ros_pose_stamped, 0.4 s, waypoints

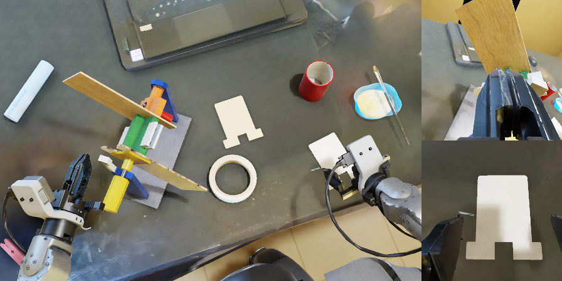R 181 -320 46, 68 -1 -73, -2 -100 0, 78. L 368 113 243, 74 -66 -14, -52 -69 50, 3. Camera 96 35 979, 26 -15 -95, -49 -87 0
right_pose: {position: {x: 0.1810, y: -0.3198, z: 0.0465}, orientation: {x: 0.930, y: -0.010, z: 0.366, w: 0.003}}
right_gripper: {position: 0.0779}
left_pose: {position: {x: 0.3683, y: 0.1135, z: 0.2428}, orientation: {x: 0.753, y: -0.072, z: 0.529, w: 0.385}}
left_gripper: {position: 0.0025}

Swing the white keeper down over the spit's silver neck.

right_pose: {position: {x: 0.1815, y: -0.3199, z: 0.0469}, orientation: {x: 0.930, y: -0.011, z: 0.367, w: 0.002}}
right_gripper: {position: 0.0785}
left_pose: {position: {x: 0.3539, y: 0.0848, z: 0.2451}, orientation: {x: 0.757, y: -0.067, z: 0.543, w: 0.358}}
left_gripper: {position: 0.0008}
